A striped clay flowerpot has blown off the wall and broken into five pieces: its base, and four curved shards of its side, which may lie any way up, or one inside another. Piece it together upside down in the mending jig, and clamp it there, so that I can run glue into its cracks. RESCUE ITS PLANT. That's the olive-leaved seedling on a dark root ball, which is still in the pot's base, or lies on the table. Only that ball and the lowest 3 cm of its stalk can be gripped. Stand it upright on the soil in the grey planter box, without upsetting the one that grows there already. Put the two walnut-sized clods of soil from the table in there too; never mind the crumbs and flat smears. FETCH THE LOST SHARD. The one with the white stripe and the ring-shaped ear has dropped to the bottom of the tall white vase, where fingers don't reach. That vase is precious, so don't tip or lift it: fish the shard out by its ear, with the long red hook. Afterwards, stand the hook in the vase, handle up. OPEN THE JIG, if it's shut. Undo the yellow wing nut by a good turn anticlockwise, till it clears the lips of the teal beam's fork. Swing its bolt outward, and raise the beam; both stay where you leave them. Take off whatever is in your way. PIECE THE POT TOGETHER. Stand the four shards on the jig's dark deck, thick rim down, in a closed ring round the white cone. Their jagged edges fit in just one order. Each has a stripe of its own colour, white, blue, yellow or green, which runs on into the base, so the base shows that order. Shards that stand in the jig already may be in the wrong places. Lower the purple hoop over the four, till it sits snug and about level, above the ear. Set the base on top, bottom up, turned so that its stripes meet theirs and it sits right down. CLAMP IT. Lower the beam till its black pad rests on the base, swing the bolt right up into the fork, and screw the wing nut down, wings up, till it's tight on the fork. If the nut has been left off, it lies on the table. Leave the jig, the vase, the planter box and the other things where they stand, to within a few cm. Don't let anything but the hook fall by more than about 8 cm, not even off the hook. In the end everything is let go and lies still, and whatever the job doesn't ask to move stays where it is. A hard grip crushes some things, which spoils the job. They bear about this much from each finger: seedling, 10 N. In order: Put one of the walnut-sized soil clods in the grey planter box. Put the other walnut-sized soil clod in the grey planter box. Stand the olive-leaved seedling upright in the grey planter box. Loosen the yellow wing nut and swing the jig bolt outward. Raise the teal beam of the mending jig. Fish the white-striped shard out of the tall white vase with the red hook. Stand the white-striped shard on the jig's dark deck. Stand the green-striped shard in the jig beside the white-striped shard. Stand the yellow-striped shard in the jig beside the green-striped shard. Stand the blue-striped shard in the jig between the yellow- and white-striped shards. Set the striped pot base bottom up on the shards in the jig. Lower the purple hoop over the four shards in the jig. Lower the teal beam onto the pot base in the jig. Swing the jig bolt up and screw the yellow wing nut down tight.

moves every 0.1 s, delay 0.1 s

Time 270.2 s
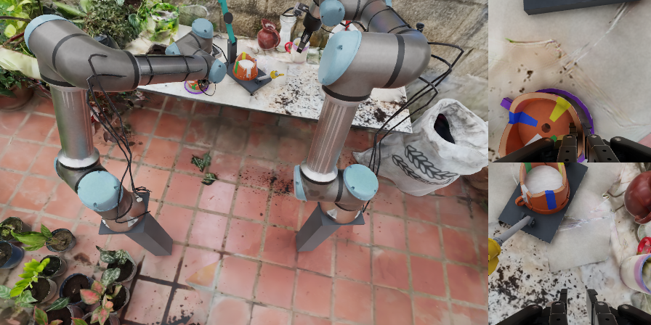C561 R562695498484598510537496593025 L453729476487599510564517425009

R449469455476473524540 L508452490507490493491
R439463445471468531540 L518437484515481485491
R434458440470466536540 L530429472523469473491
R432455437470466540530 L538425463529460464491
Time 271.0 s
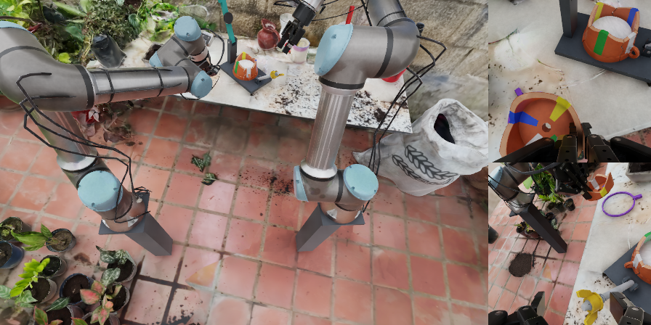C561 R535679473448572454480542589077 L465702465513591539592504462009

R431451439475476551500 L548418448518459432491
R431451439475479553500 L548417447515463429491
R442459450479484545500 L547417447511469426491
R453466460483489537500 L547417446508473423491
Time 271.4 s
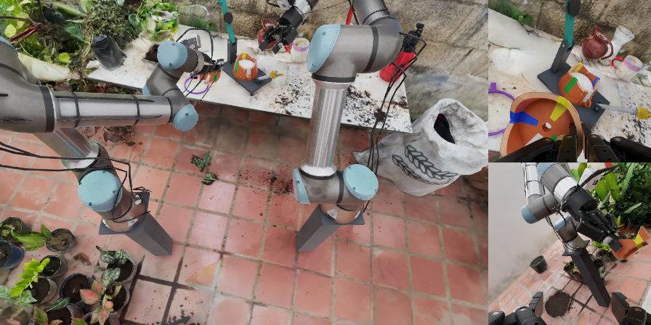C561 R518668457438534429444543571079 L477683453538567564590457492009

R469477475489494525500 L546417446505480421491
R481486485493497515500 L545417445502485419491
R490493493497499508500 L537430453501491431491
R495497497498499504500 L529444462500496444491
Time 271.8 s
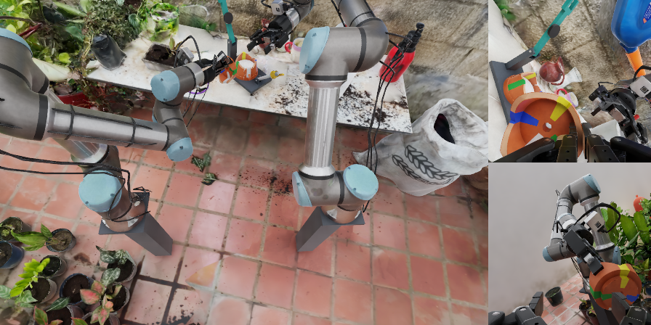C561 R510661449438511423429535562079 L489663441556531577547412501009

R497499499 L518464474499498462491
L510478484499500477491
L505489491499500488491
L503494496500500494491
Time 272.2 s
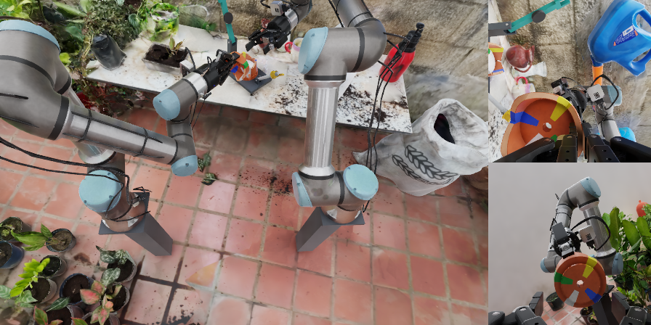C561 R509660449438508422428534561079 L495653434562508578511401502009

L502497498
L501498499
hold
hold
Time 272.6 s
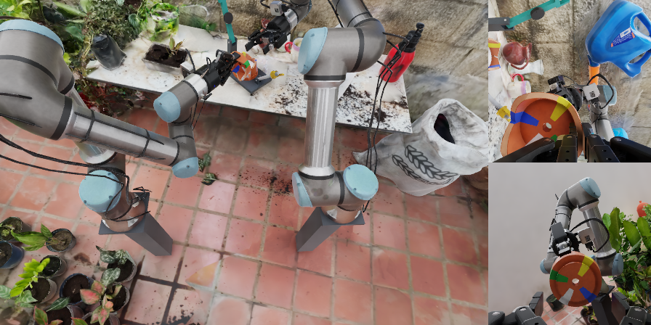C561 R508661449438508422428534561079 L495652433562506578508400502009

hold
hold
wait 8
R493499491502501500500
R486500482503501500500
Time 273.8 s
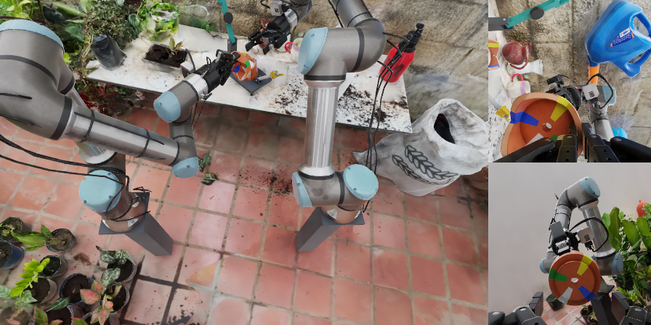C561 R509661449438508422428534561079 L495651433562506578508400502009

R480500475504502500500
R476501471504502500500
R477501472503501500500
R478502474
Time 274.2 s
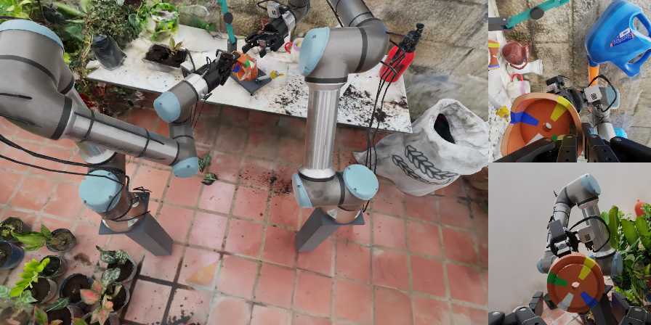C561 R505660444437510423429532563079 L495651433562506578508400502009

R480503476
R481503478
R484503482
R487503486
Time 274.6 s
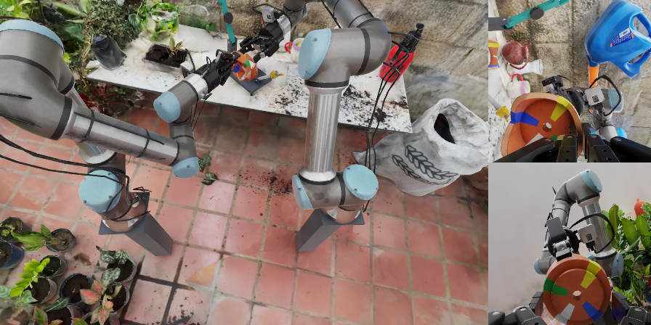C561 R500661438437511423429531563079 L495651433562506578508400502009

R491502490
R495501494
R497501497500500500460
R498500498500500500460
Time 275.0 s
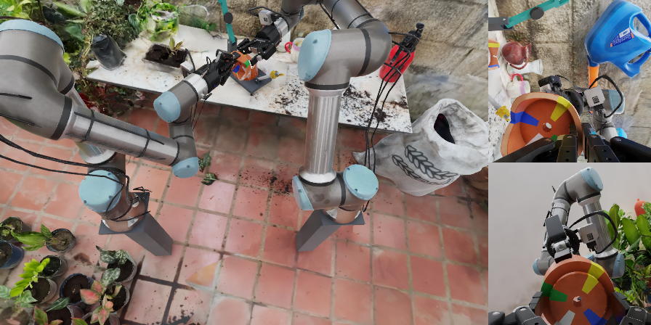C561 R498661435437511423429531563079 L495651433562506578508400502009

R499500499500500500460
hold
R499501500500500500460
R500500499500500500460
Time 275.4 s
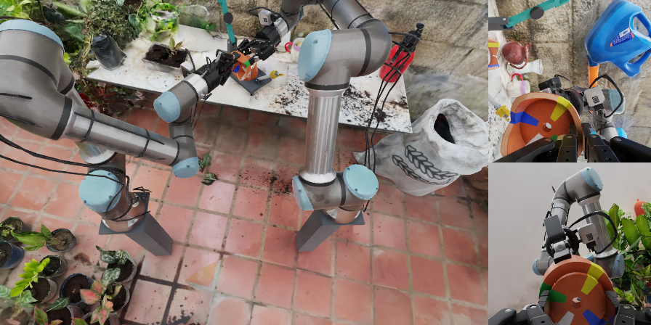C561 R497661435437511424429531563064 L495651433562506578508400502009

R500500499500500500460
R500500499500500500460
hold
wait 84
L500500500500500500521
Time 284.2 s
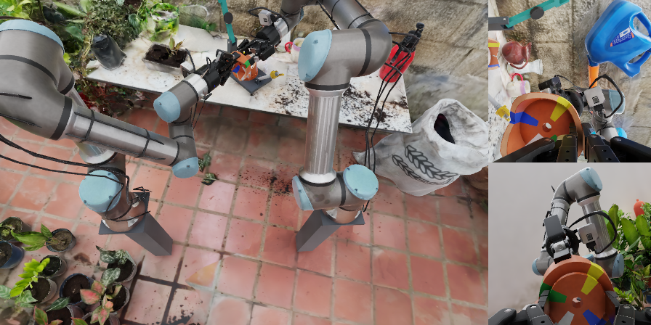C561 R497662435436511424429531564065 L495651433562506578508400502009

L500500500500500500521
L500500500500500500521
L500500500500500500521
L500500500500500500511
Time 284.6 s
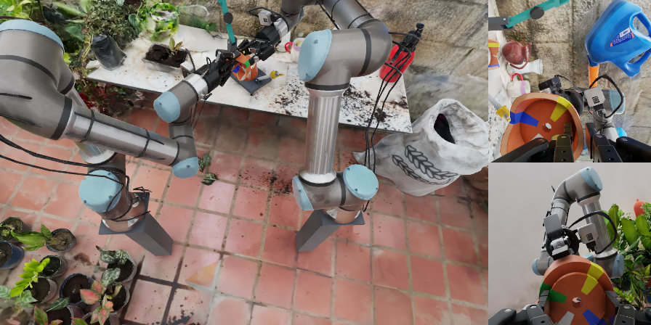C561 R497662435436511424429531564065 L495651433562506578508400502025

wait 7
L490499487
L479498474
L468497460
L461496451
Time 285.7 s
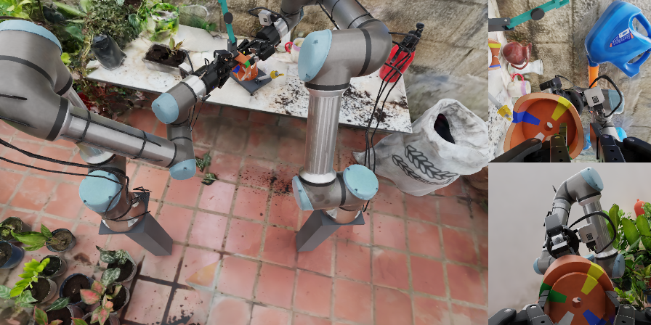C561 R497661435437511424429531563065 L493651430562506578508400502030

R513503514502503485490 L459507470487498496506
R527506527504505470490 L459518491475497492506
R542509542507510454490 L460533521460492486506
R553510553509515443490 L462544543448488481506
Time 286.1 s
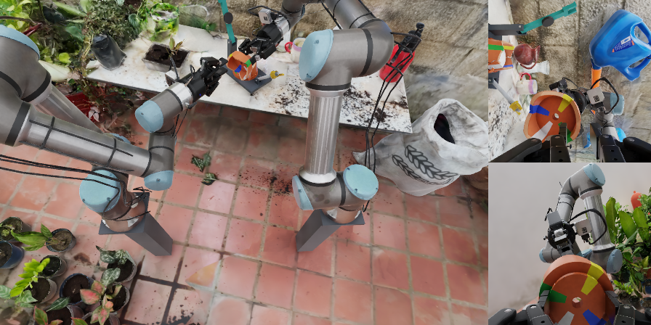C561 R500662437437518424433537565065 L484652422562511578505401510032

R560511560511521438490 L461552559440482479500
R564511564513527435490 L462555567436477477500
R567511567515533436490 L461557572435471478500
R568511569518537438490 L461558573435467479500
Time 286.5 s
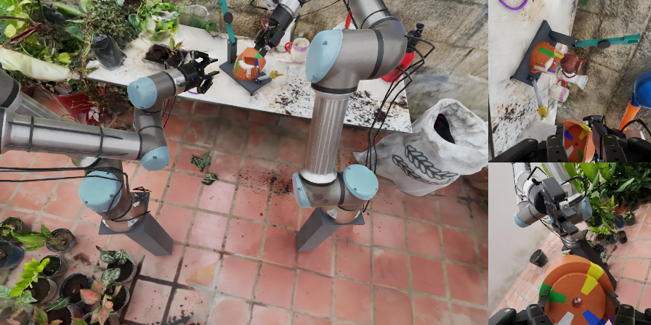C561 R513665450446554436467557575065 L476664435556537574486416552036

R569510570521542441490 L460558574437461481500
R570509570524545445490 L460558574438458483500
R570509569527548449490 L460558575441453485500
R570508569530550453490 L461557575443449488500
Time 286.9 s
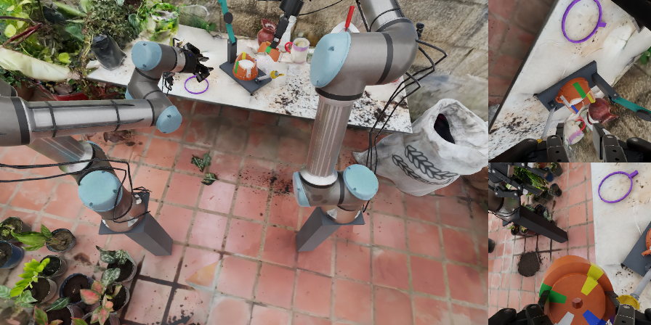C561 R529668466466586462520546586065 L467678452544566562455457578036

R559506558527543462490 L461557575447446492500
R547504547524536471490 L461557574449443495500
R531501531517524482490 L461557574453440500500
R519500519511515489490 L461557574456438503500
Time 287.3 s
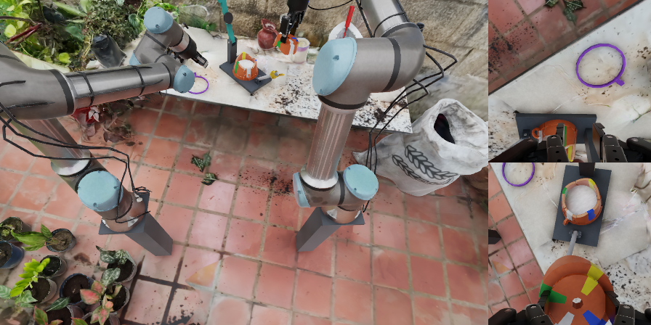C561 R544670481490599491561513578065 L458692470527587541421495561036

R510500510506508495490 L461556574460436508500
R505500505503504497490 L461556573463435511500
R502500502 L467547561470445512500
L472538550477455512500
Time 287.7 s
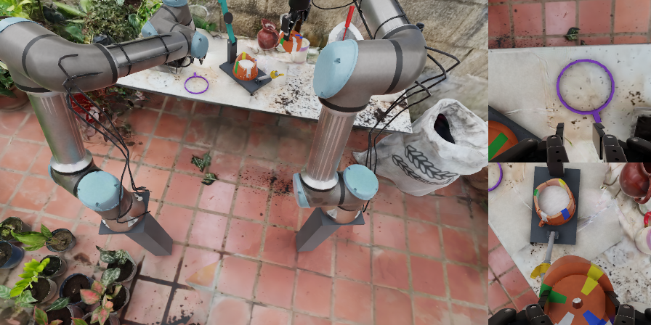C561 R547670484496600499569504572065 L449705488507598517401505513036

L481526533485470509500
L488516520491482506500
L494509511495490503500
L497504505498495501500
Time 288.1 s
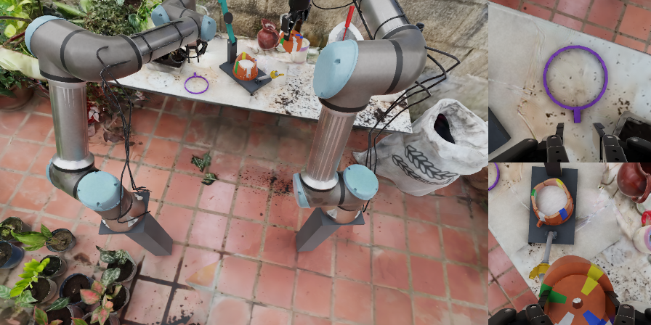C561 R547670484497600500570503572065 L444713497496600502402496483036

L498502503
hold
hold
hold
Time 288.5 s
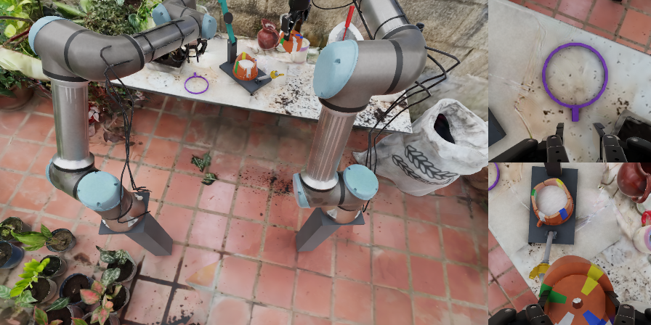C561 R547670484497600500570503572065 L443714499495600500402495480036

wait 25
L500515500
L499529500502501500500
L498541500
L497549499
L498548499
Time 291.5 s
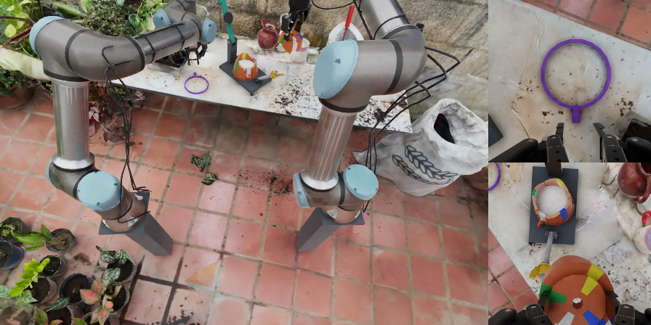C561 R547670484497600499569503572064 L443718499496600502402496480036

L498545499
L498536499
L498529499
L498519500
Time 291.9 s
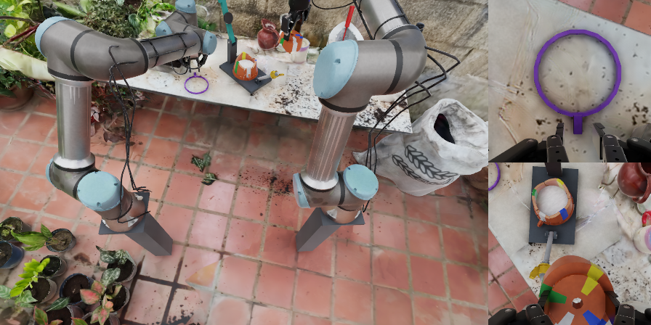C561 R547670484497600499569503572064 L442728499496600503402496481036

L499513500
L499508500500500500464
L498507499500500500464
L497507498500500500464
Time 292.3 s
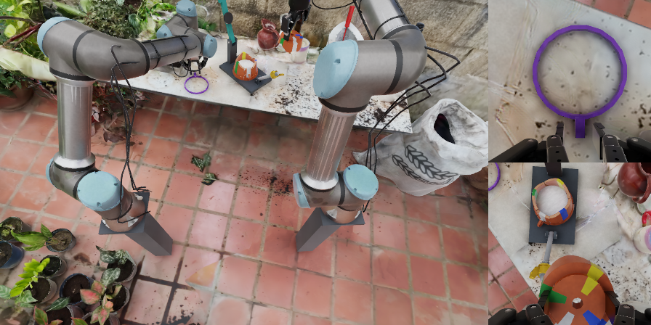C561 R547670484497600499569503572064 L443731499496600503402497481036

L497507498
L498502499500500500479
L498502499500500500489
L498502499500500501489
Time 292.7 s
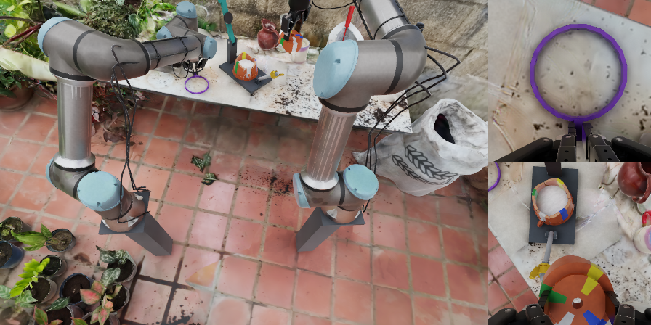C561 R547670484497600499569503572064 L442732499496600503402497481011

L498502499500500501489
L498502499
L499502499
L499502499
L499502499
L499502499
L499502499
L499502499
L499502499
L499502499
L499502499
L499502499
L499502499
L499502499
L499502499
L499502499
L499502499
L499502499
L499502499
L499502499
L500502499
L500502499
L500502499
L500502499
L500502499
L500502499
L500502499
L500502499
L500502499
L500502499
L500502499
L500502499
L500502499
L500502499
L500502499
L500502499
L500502499
hold
L500502499
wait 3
L501486498499497500490
L503471497499495500490
L514460489500476499490
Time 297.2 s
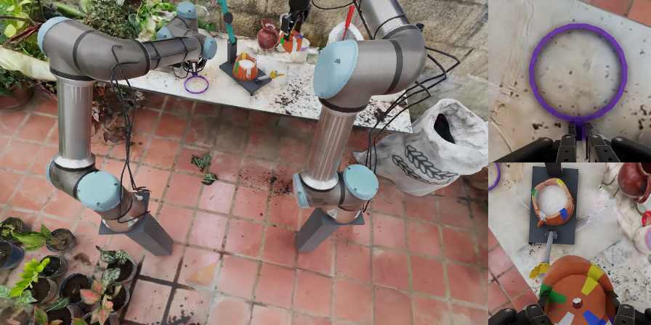C561 R547670484497600499569503572064 L442732499495600503402496480011

L527450483501458498490
L537449475502441498490
L544450469502430498490
L549451467502423498490
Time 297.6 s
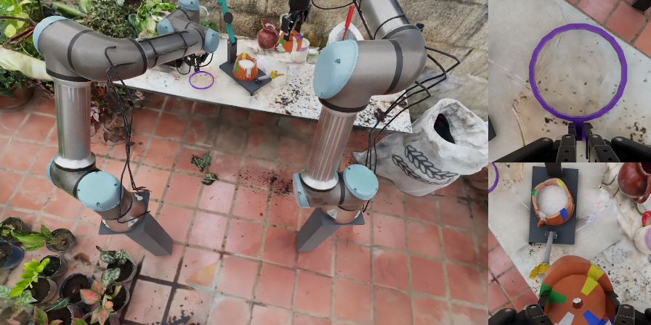C561 R547670484497600499569503572064 L447722495495600502412496453011

L552452466502420499490
L556454468502417499490
L560456469502415499490
L566462475502413500490
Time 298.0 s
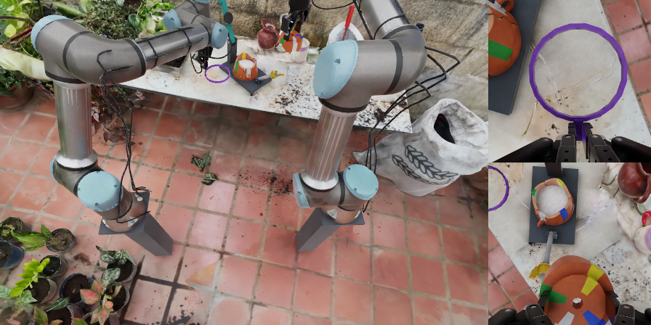C561 R547670484497600499569503572064 L458712488495600500456498410011

L571468481503411500490
L576479491503409500490
L580490500503407501490
L583501509502405501490
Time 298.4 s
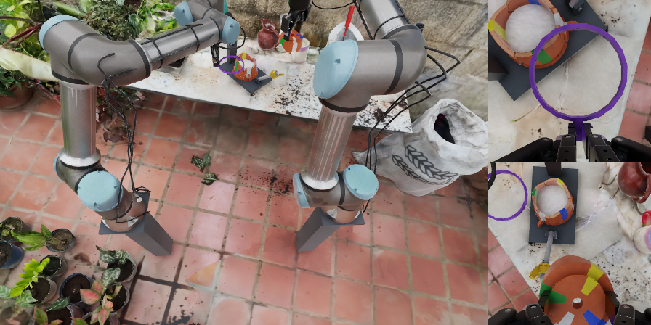C561 R547670484497600499569503572064 L472704484495600499517500402011

L585508516502404501490
L575511517502415501490
L564512517502427501490
L548510513501445501490
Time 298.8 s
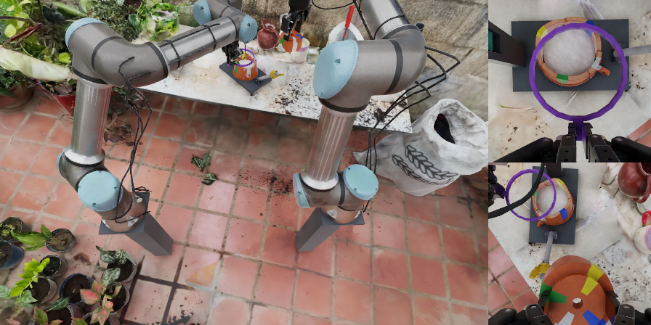C561 R547670484497600499569503572064 L488705486495600498573502432011

L532507508501464501490
L518504504500480500490
L510502502500490500490
L505501501500496500490
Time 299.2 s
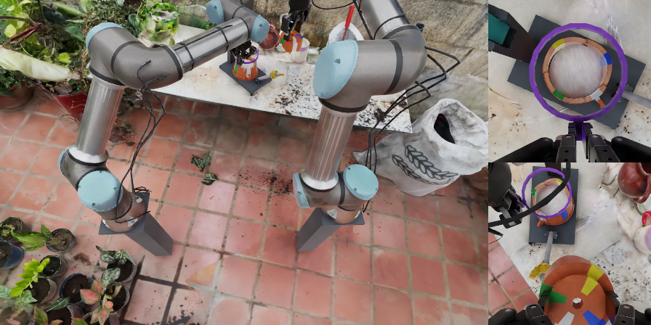C561 R547670484497600499569503572064 L497707489495600497593503463011

L503500500
hold
hold
hold
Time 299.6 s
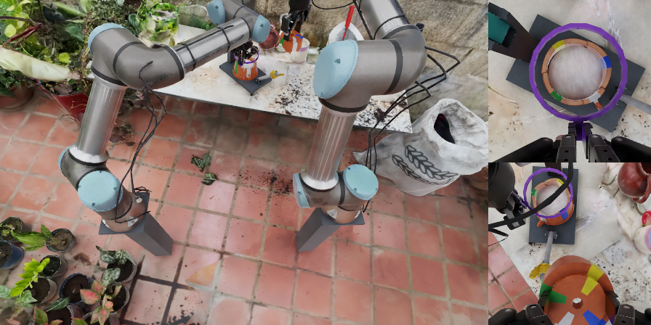C561 R547670484497600499569503572064 L498707489495600497594503466011

hold
hold
hold
hold
hold
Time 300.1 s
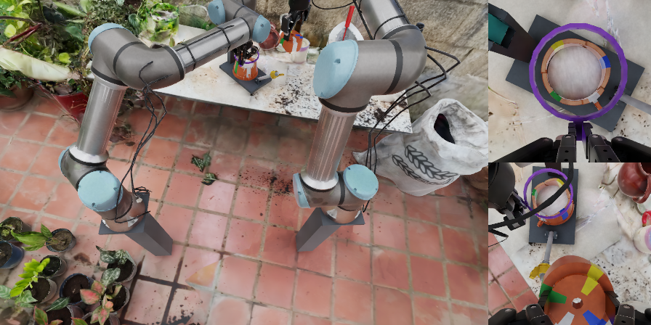C561 R547670484497600499569503572064 L498707489495600497594503465011

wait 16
L499506501499501500490
L497511502499502500490
L497518502498503500490
L497524502498503500490
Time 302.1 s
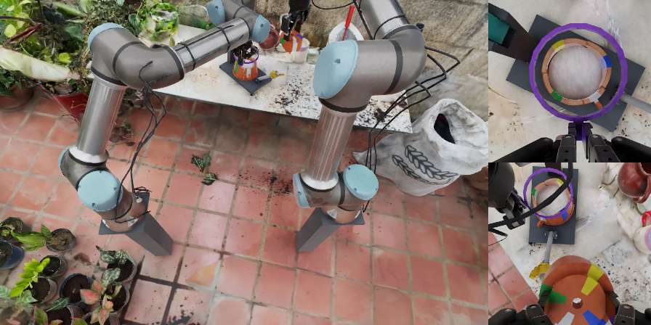C561 R547670484497600499569503572064 L498707489495600497593503465011

L497528501
L498529500
L499528500
L499526499
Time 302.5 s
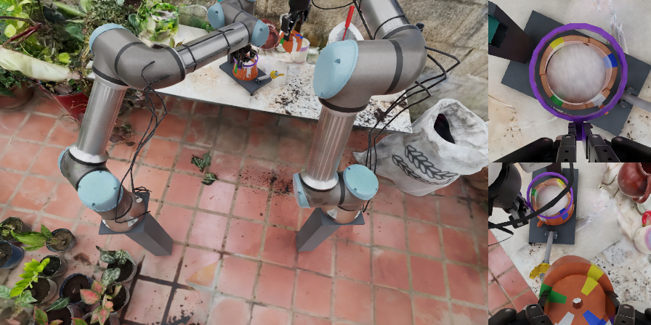C561 R547670484497600499569503572064 L497713489495600496593503463011

L499523499
L499520499
L499516499
L499513499
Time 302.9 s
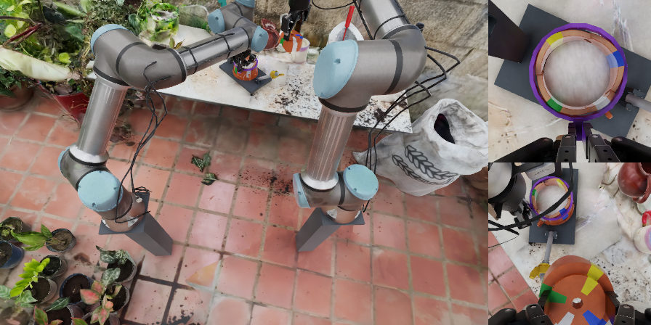C561 R547670484497600499569503572064 L497718489495600496593503462011

L500510499
L500507499
L500505499500500500517
L500504499500500500517
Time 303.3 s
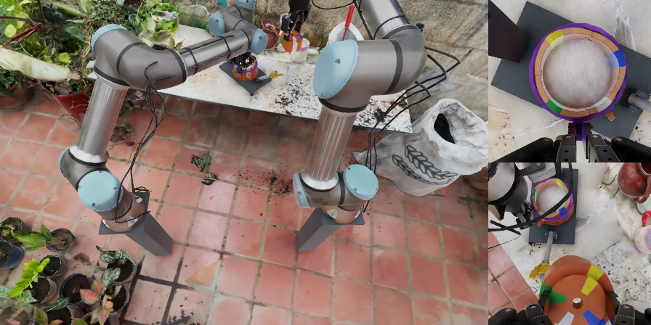C561 R547670484497600499569503572064 L497720489496600496593502462011

L500504499500500500517
L500503499500500500517
L500502499500500500509
hold
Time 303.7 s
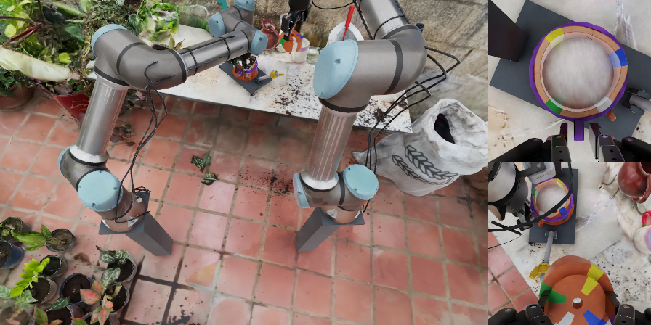C561 R547670484497600499569503572064 L497721489496600496593502462028

hold
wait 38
L500481500
L500463500
L500457501
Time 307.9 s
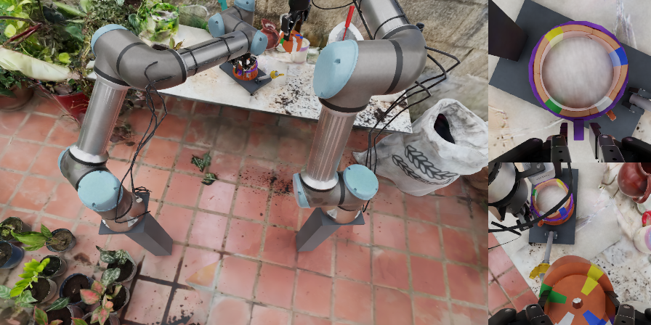C561 R547670484497600499569503572064 L497720489495600495593503462028

L500456501
R481514509 L480462489
R461527519 L459467477
R442540528 L440470466
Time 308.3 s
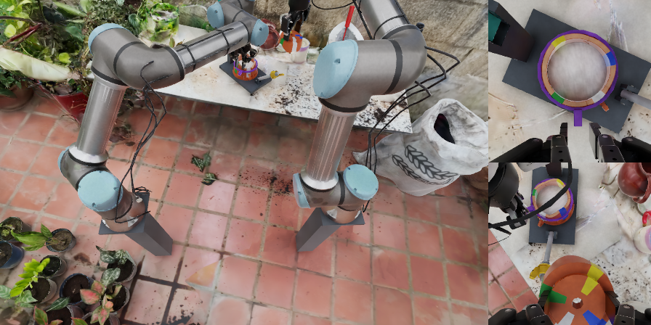C561 R546671485497600499569503572064 L496710488495600495593503462028

R429548535 L426473458
R422553538 L419474454
R419555539500501500490 L416475452
R417556539 L415475451
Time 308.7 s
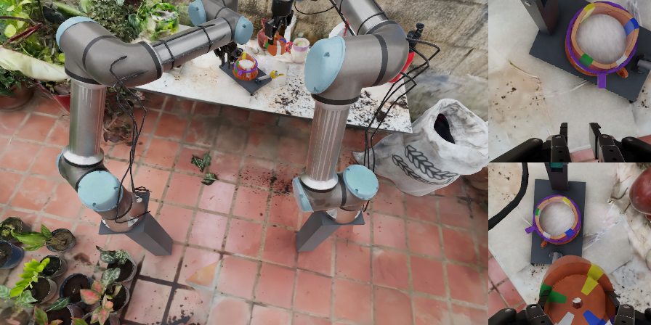C561 R531682492497600499569503572064 L480703479495600495593502462028

R417557539 L414476451
R429548533 L414476451
R442540527 L414476450
R461527518 L414476450
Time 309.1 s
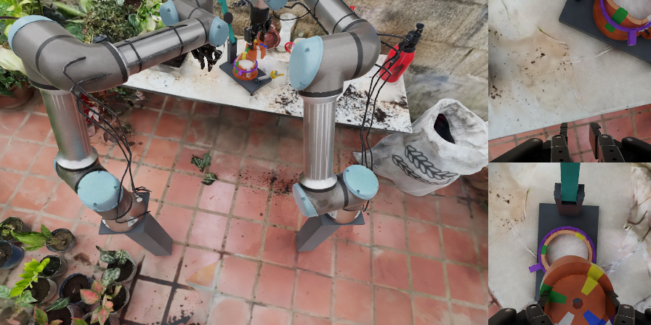C561 R512695501497600499570503571064 L459697468496600495593502462028

R476516511 L414476450
R487509506 L428480458
R493504503 L441484466
R497502502 L461489477
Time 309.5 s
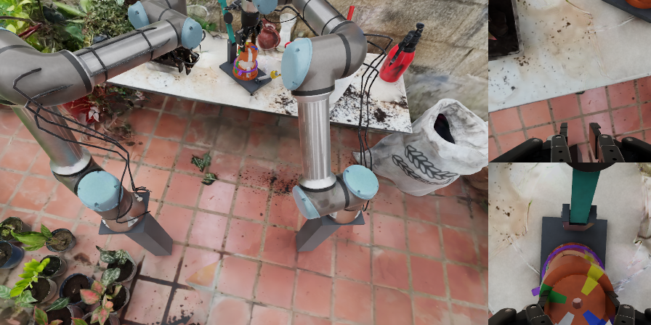C561 R505700505497600499570503571064 L440692456496600496593502462028

R498501501 L476494486
L487497492
L493498496
L496499498
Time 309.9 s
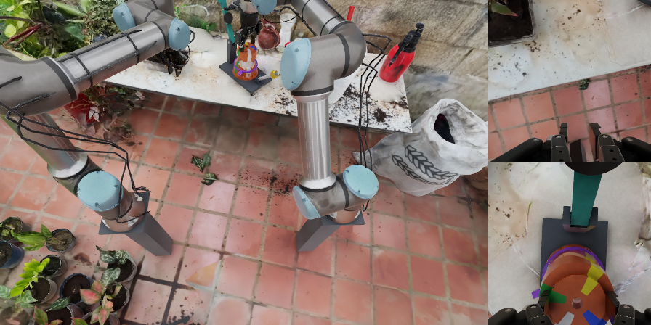C561 R504700505497600499570503571064 L433690452496600496593502462028

L498499499
hold
hold
hold
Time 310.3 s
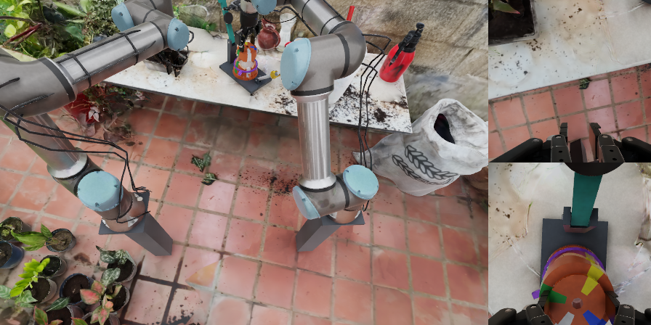C561 R504700505497600499570503571064 L432689451496600496593502462028

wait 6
R500507500
R500514500499500500490
R499519501
R499522501
R499522501499500499490
R499521500
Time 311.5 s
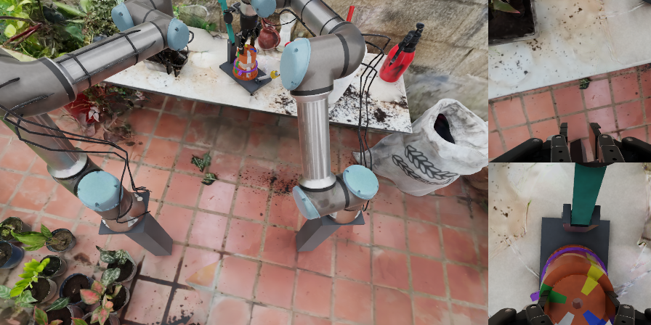C561 R504704505497600499570503571064 L432689451496600495593502462028

R499518500
R499517500
R499514500
R499511500
